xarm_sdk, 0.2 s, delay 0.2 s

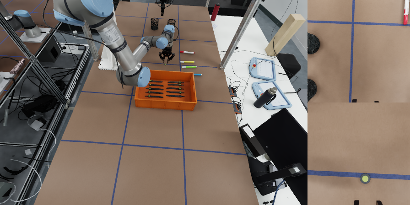R 464 -46 61, 0 0 -100, 100 1 0, 31. L 406 352 276, 0 -1 -100, -1 -100 1, 30. Camera 394 -1140 1009, -1 56 -83, 100 6 3
right.set_servo_cartesian([463.6, -46.5, 61.3, 180.0, 0.3, 90.5])
right.set_gripper_position(298)
left.set_servo_cartesian([405.9, 351.9, 275.9, 179.7, 0.0, -0.5])
left.set_gripper_position(294)

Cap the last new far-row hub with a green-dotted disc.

right.set_servo_cartesian([461.9, -14.8, 19.9, 180.0, 0.3, 90.5])
right.set_gripper_position(294)
left.set_servo_cartesian([405.9, 351.9, 276.0, 179.7, 0.0, -0.5])
